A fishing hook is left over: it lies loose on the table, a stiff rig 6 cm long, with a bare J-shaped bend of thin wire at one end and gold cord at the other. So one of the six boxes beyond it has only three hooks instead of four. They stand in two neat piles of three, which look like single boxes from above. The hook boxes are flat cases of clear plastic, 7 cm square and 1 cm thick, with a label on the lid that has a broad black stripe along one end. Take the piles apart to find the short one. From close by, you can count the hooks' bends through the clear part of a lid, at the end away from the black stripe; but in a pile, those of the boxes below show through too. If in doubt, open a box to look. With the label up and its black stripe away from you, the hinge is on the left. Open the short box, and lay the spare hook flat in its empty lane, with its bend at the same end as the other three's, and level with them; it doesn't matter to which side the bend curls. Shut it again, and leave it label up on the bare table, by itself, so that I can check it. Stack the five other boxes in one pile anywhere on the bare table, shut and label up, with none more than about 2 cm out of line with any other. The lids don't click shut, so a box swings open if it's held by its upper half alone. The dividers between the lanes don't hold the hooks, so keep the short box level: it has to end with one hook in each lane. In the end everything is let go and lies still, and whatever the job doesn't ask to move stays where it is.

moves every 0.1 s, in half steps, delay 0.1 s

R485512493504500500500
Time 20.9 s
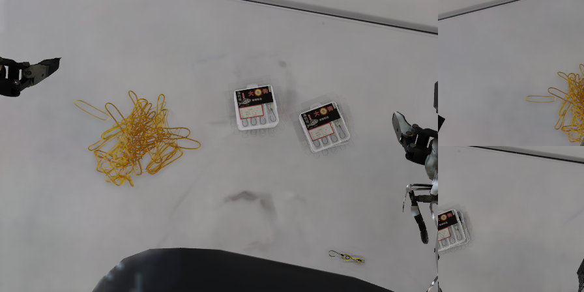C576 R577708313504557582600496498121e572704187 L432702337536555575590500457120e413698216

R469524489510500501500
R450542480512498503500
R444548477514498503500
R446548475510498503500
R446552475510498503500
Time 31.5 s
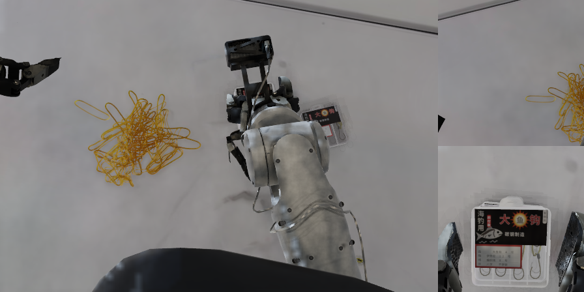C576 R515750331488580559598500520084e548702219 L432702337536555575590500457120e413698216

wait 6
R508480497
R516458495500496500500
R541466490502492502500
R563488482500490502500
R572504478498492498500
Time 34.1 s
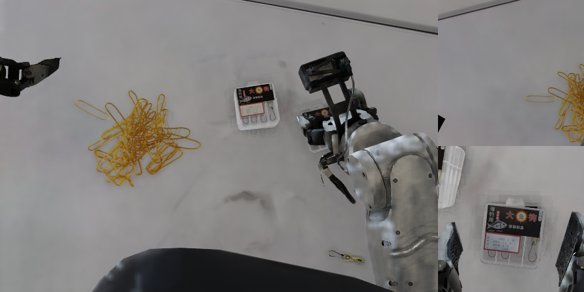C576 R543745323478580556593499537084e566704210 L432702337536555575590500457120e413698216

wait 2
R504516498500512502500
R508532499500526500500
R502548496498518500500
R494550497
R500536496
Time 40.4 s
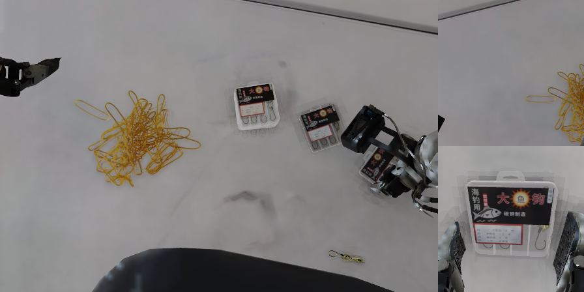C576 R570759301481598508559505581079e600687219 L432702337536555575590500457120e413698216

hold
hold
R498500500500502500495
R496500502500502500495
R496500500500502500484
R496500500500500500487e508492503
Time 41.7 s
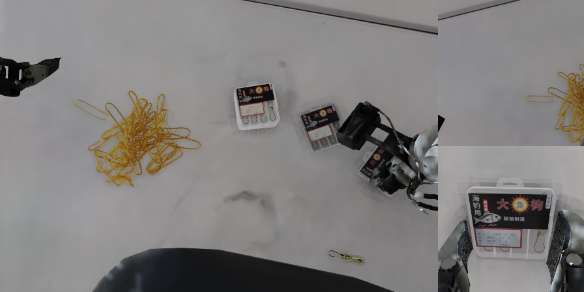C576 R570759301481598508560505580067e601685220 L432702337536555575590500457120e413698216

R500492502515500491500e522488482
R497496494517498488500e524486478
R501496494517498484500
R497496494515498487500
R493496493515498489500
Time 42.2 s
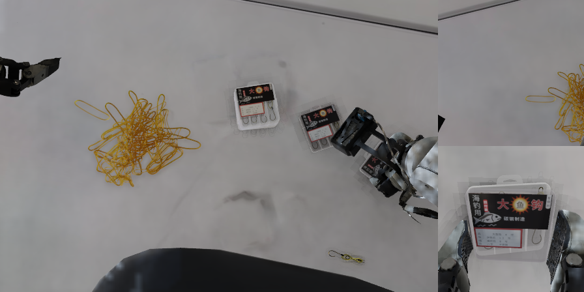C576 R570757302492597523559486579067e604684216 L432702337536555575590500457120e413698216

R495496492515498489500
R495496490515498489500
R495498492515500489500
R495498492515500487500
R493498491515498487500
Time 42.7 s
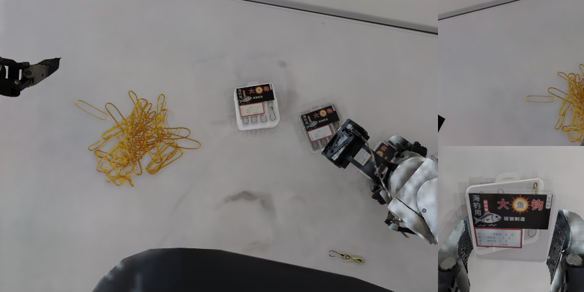C576 R571755302504592538557467575067e606684210 L432702337536555575590500457120e413698216

R493498491515498489500
R493498491515498489500
R493498491515498489500
R493498491515498489500
R495498490515500489500
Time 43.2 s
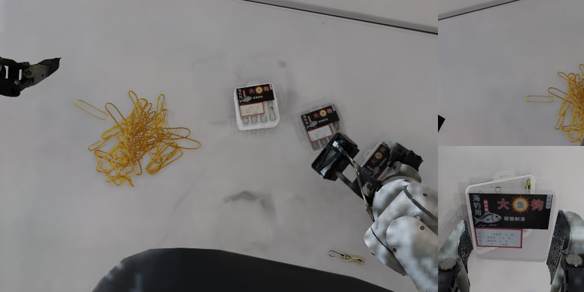C576 R570753302514584552552449569067e606685206 L432702337536555575590500457120e413698216

R493500491515500489500
R493500491515498487500
R491500489515498487500
R489500489515498489500
R491500489515498489500
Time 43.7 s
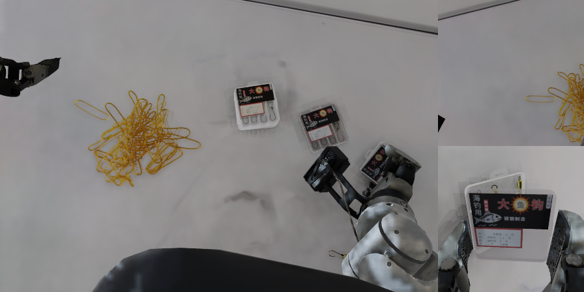C576 R570751301523573565544433560067e605686203 L432702337536555575590500457120e413698216

R491500491515500489500
R491502491515500489500
R491502491515500489500
R495506490507500493500
R495508492
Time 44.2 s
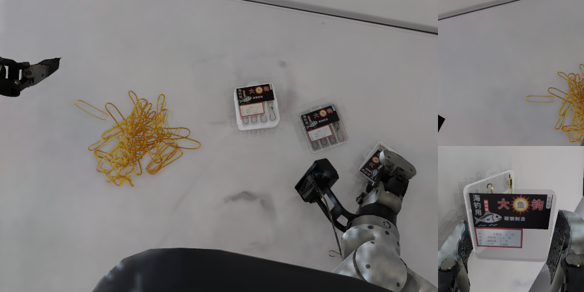C576 R568750299530561574537422550067e603688201 L432702337536555575590500457120e413698216

R500504496498500500514
R500504498498500500509
R500504498500500500505
hold
hold
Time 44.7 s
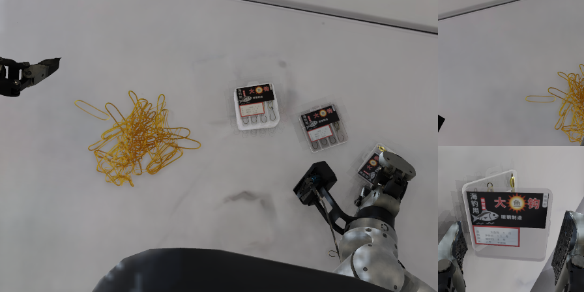C576 R568751299530561573537422550076e604688201 L432702337536555575590500457120e413698216

hold
R500496498489498509500
R500494496478498518500
R504486502476498520505
R505482510478498520505
R507488513478500520500
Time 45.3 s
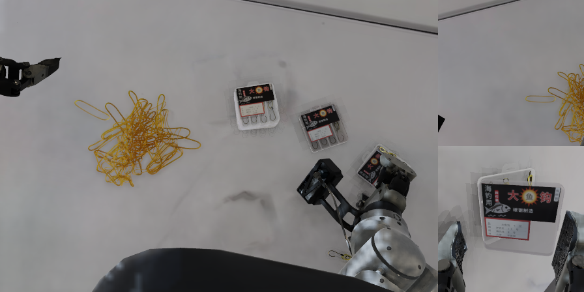C576 R567752297518578560547440565079e606685203 L432702337536555575590500457120e413698216

R510494517478500522500
R512498517476500522500
R514500517476502520500
R514500519478502520489
R512502521478502520489
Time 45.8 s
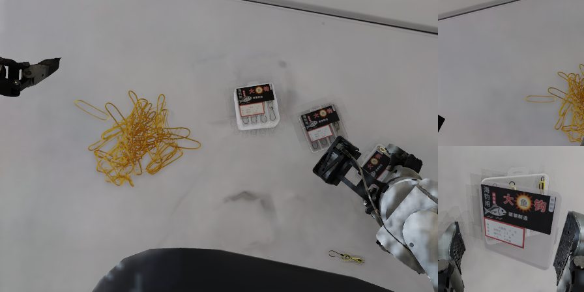C576 R568753299499592539556468577076e608683208 L432702337536555575590500457120e413698216

R512504521478502520484
R510504517476502520489
R507500511476502520484
R505494510476502522489
R500484500487502511494
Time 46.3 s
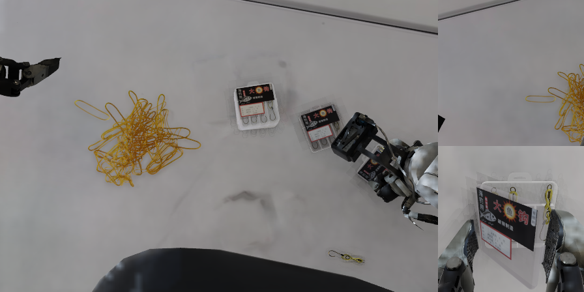C576 R568755300480597515559500581052e606682215 L432702337536555575590500457120e413698216

R495476492
R484472481
R488474477
R488474477e523478488
R486476475e525476490
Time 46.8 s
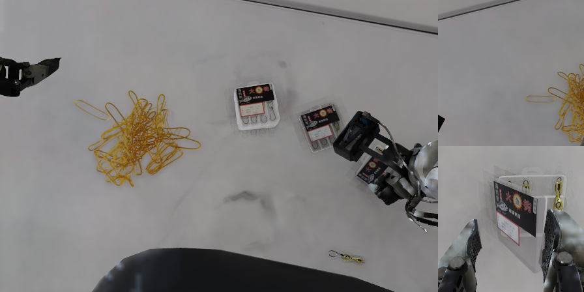C576 R566749295479597515561501580052e608681214 L432702337536555575590500457120e413698216

R484480473
R479482470
R475490464
R475496464
R479500468e515484489
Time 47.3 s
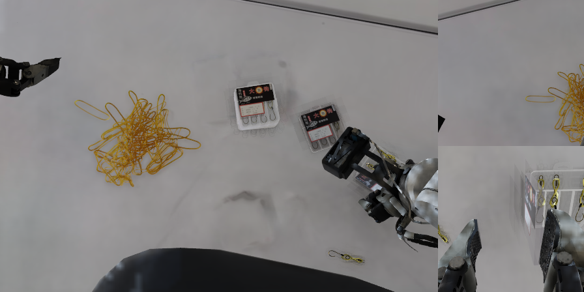C576 R560745288479597515560500580052e612677211 L432702337536555575590500457120e413698216

R483502469e515480493
R490500481
R493500491
R507482507
R518466521
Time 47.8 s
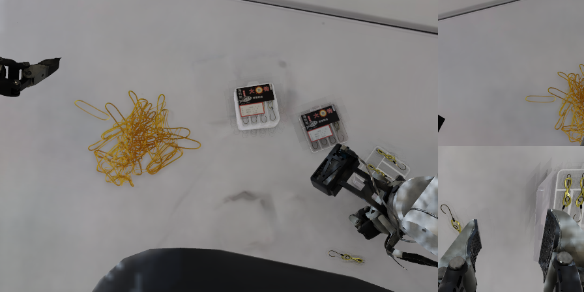C576 R558745283479597514560501580052e614675210 L432702337536555575590500457120e413698216

R530454544
R539454553e511470529
R530466544e512470525
R523480530
R514490517
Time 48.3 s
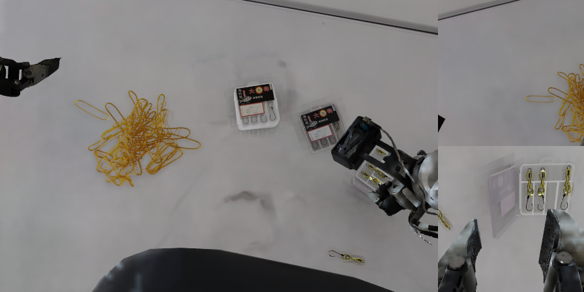C576 R564737292480597515560500580052e615671215 L432702337536555575590500457120e413698216

R511492515
R509490513
R507490513e509480511
R509490515e509476511
R513492513
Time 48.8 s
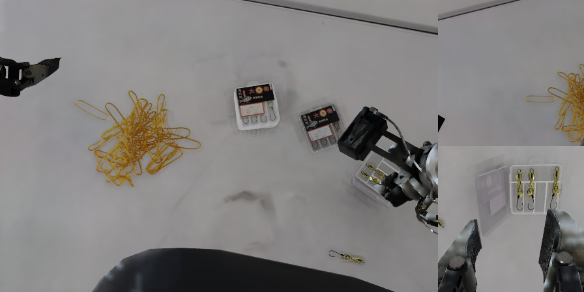C576 R566735295479597515560501580052e616669217 L432702337536555575590500457120e413698216

R507494507
hold
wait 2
R502498500495512494500
R502500496489526487500
R494498497487530485500
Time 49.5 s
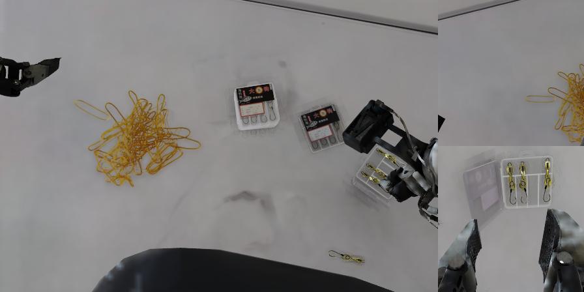C576 R568735295486598512568501573052e615667220 L432702337536555575590500457120e413698216

R494498497485530485500e486492543
R495498494485530487495e490482545
R500496496485530485495
R495496494483530487500
R493496493483530489500
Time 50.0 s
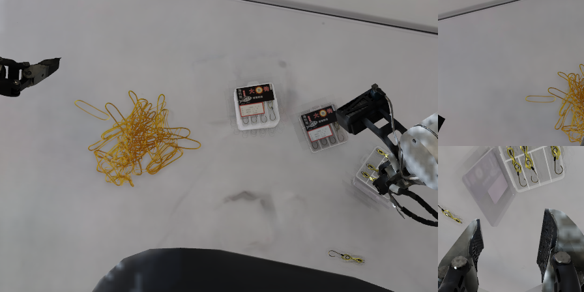C576 R566735292499600498586502550047e612665230 L432702337536555575590500457120e413698216

R501496492485532489500
R501496492485532491500
R499498488483532493500
R497496488485534493500
R497498486486534495495
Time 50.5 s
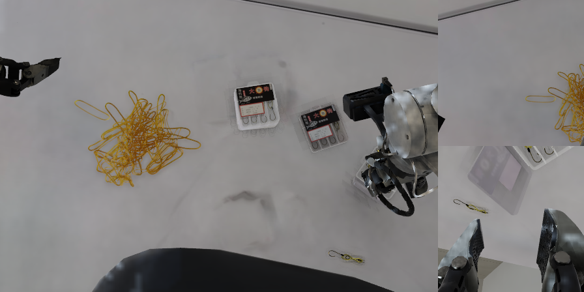C576 R565735288503598482598501521047e610656239 L432702337536555575590500457120e413698216

R495498486486534497495
R497498484488536497495
R494498482490536499500
R494500480490536501500
R494502478492536501500e509486493
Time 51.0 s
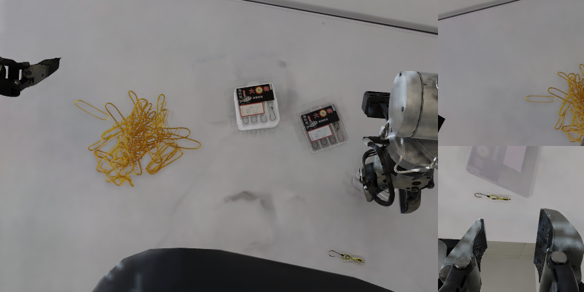C576 R563734284496596472599501488042e610653240 L432702337536555575590500457120e413698216

R492502477494538501500e515484489
R496498478496536498500
R496498482498528500500
R495500484500522500500
R505498492502518496500e502414518
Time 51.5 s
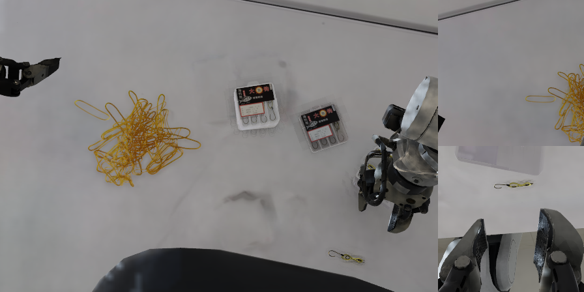C576 R559735278484594471591502459042e613647239 L432702337536555575590500457120e413698216

R507496491501518494500
R503498486504526496494
R496498480504534496494
R500498476505536493495e509452487
R498498478507534491500
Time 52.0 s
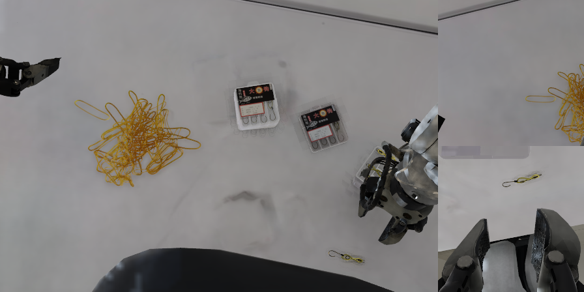C576 R558735275481596479576501436036e614633239 L432702337536555575590500457120e413698216

R498498476507534489500
R492498475507534491500
R490500475507532491500e507484485
R490504477507532489500e498474500
R498506480509532483500
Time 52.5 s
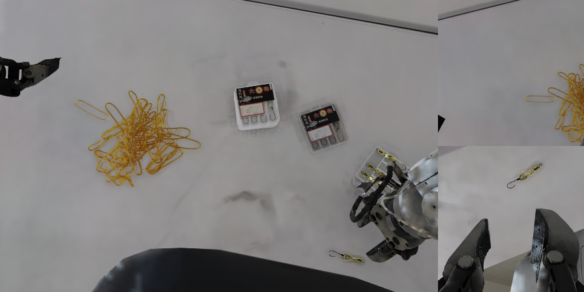C576 R557735270485599492551501414035e617630234 L432702337536555575590500457120e413698216

R494510480509532483500
R492514479505530484495
R492516481504528482495
R494522480504528482495
R492524479502528482500
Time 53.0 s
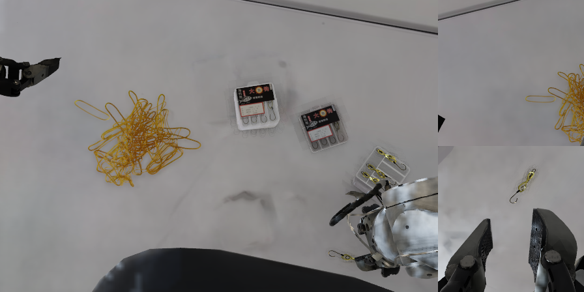C576 R557739267501600502522501403030e613629239 L432702337536555575590500457120e413698216

R492526481500530480500
R490526483500528480500
R495526486498526480500
R495522490499522484500
R495518494499516488500
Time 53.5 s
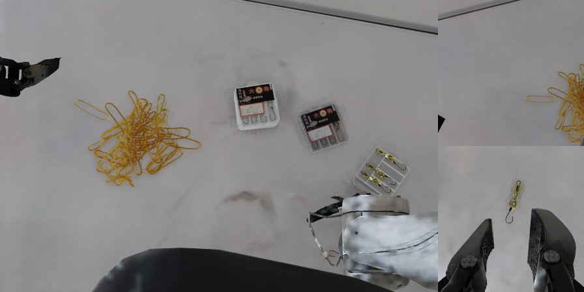C576 R556745264520598500496500400029e605634249 L432702337536555575590500457120e413698216

R496510496499508494500
R496510496499508494500
R498512496497514490500
R498516496497514488500
R496516498499514490500
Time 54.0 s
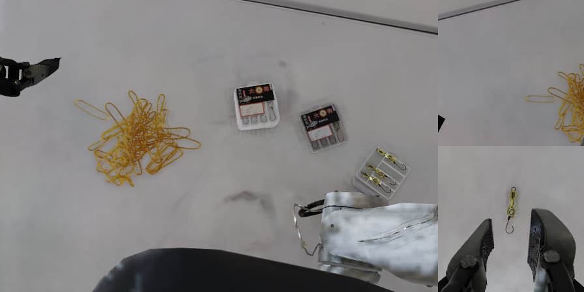C576 R556748264528596496485500401029e601638253 L432702337536555575590500457120e413698216

R496510496499508494500e490522505
R498504498
hold
hold
hold
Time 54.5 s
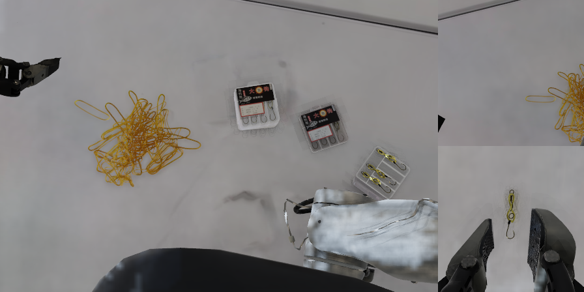C576 R556749263530595495481500402029e598642254 L432702337536555575590500457120e413698216

R498526502498504500500
R498550502498508500500
R498550498
R500538496
R500526498
R500518498e501520494
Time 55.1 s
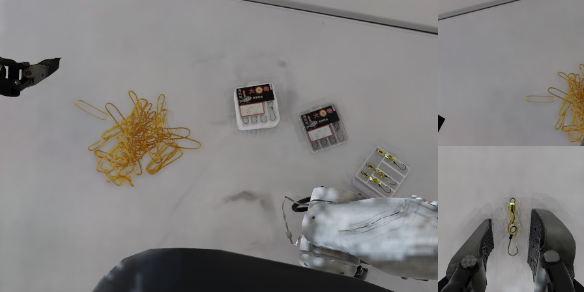C576 R556759264530595493478500403029e596647255 L432702337536555575590500457120e413698216

R500510498500500500471e505514493
R498506498500500502471
R500504498500500502483
R502504498500500500494
R502504498500500500494
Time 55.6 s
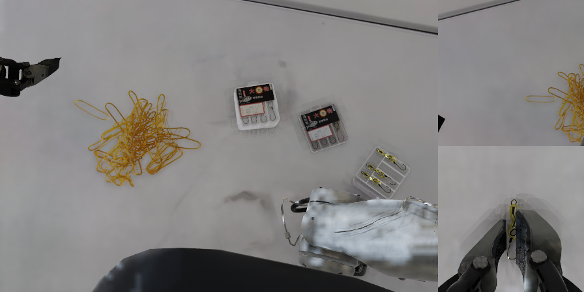C576 R555759264530595493478500403007e597648254 L432702337536555575590500457120e413698216

R502504498500500500494
R502484498
R502462498
R500448502
R498448504
R498468504
R498488502
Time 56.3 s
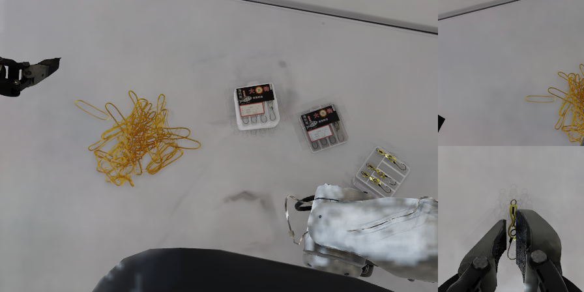C576 R556750264530595493477500403007e599643253 L432702337536555575590500457120e413698216

hold
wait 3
R500484504500484500494
R503470508500466500494
R503464514502462500494
R505466516500462500494
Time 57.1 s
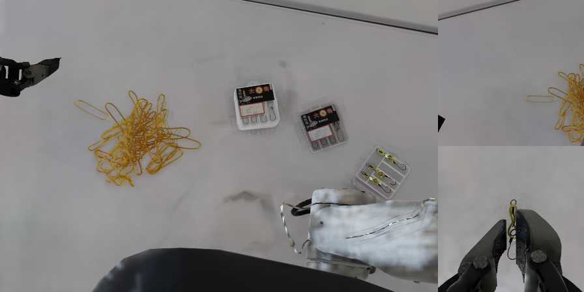C576 R556745265531595499497500400007e600638253 L432702337536555575590500457120e413698216

R508468517500462500494
R508468521502462500494e498452500
R508472523502462500494e498452500
R510474527502460498494
R510478527500462500494
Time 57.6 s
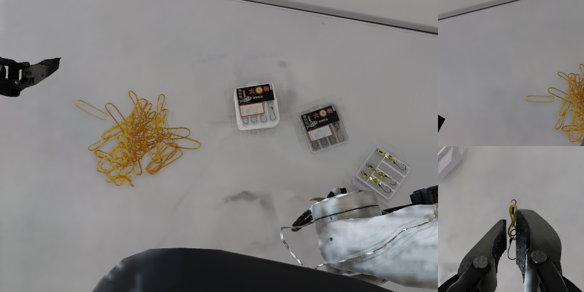C576 R558738270529595510533499405007e601629252 L432702337536555575590500457120e413698216

R510482527500464500494
R513486529502464500494
R513492529502462500494
R513496529500462500494
R513498529500462500494
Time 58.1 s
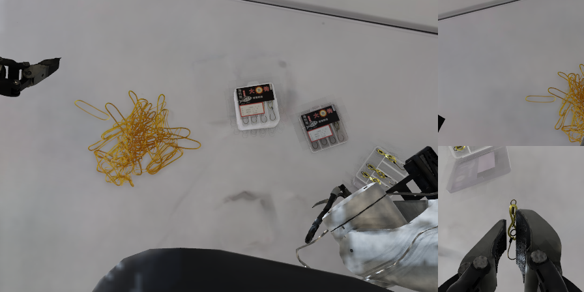C576 R560735277523595519564500423007e604624249 L432702337536555575590500457120e413698216

R515498533500464500494
R517500535500464498494
R517500535502464498494e494470499
R515500533500464500494e484458503
R517498537500464498494
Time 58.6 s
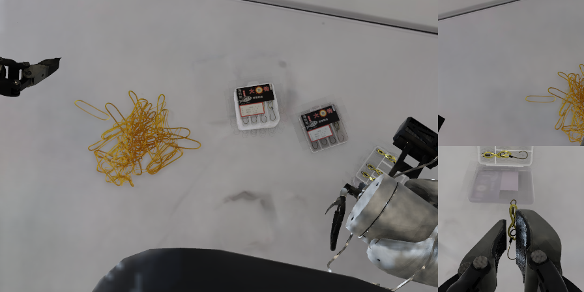C576 R562735285514595526587500451007e605619247 L432702337536555575590500457120e413698216

R519498536502464498494
R517498533502462500494
R517498533500462498494e478464506
R517498533500464498494e477468508
R517498533502464498494
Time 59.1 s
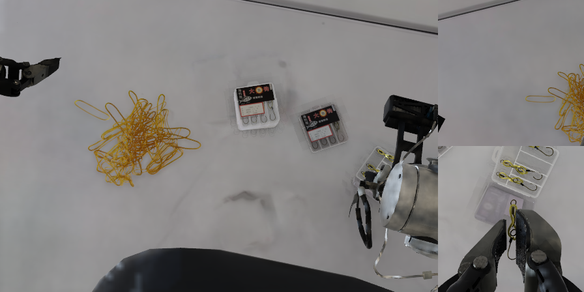C576 R565735294504595530599501484007e601612247 L432702337536555575590500457120e413698216

R517500529502462498494
R514500527500462498494
R514502523500464498494
R514504523502462498494
R514510519502462498494
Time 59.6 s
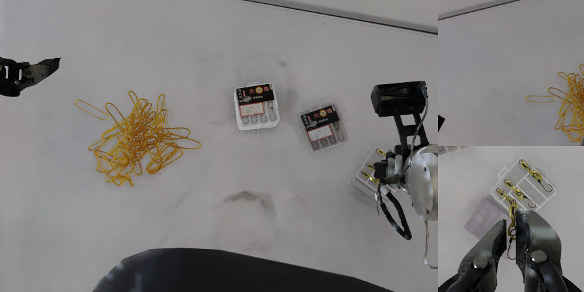C576 R567735300493595530598501520007e598608249 L432702337536555575590500457120e413698216

R514514517500464498494e501512506
R509522511498462498494e503520508
R507526509500462500494
R506530503500464498494
R506534499500464498494
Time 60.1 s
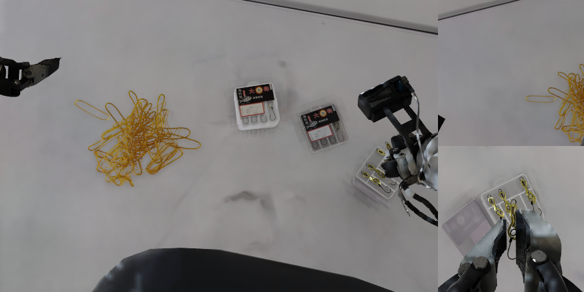C576 R568740303483595527585500553007e596611251 L432702337536555575590500457120e413698216

R502534498498464498494
R504530498498470498494
R502524498500476500494e503524508
R504522498500482500494e504522504
R502520498500486500494
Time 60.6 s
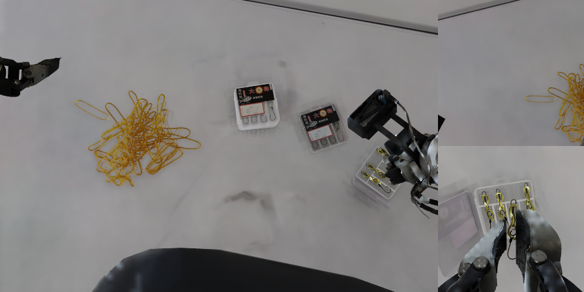C576 R569746303477595521568500573007e595616254 L432702337536555575590500457120e413698216

R500518498500486498494
R500516498498484498494
R500516498498484500494
R502512500500490500494
R504508496
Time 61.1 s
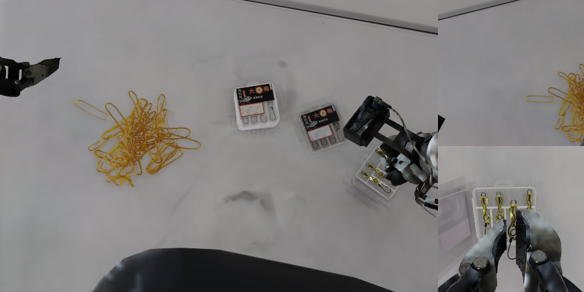C576 R568749303475595519560500580007e594619256 L432702337536555575590500457120e413698216

R502504498
R500504498
R500504498
hold
hold
